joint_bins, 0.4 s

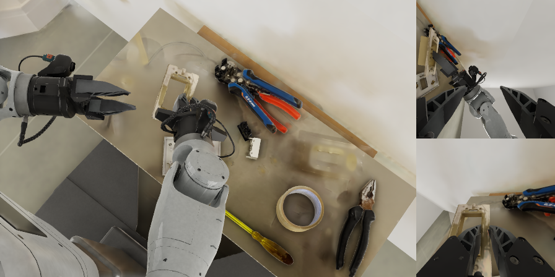R joints -92 -90 64 -65 21 12 9, 380 76 76, 58 57 -58, 38 -82 -43, 16. L joints 118 -64 -86 -82 -76 39 -52, 273 122 234, 59 -81 0, 1 0 100, 67. Camera 133 -180 1105, 20 16 -97, 63 -78 0

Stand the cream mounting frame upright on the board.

143 114 104 144 90 139 87 0 128 131 132 128 123 125 129 219
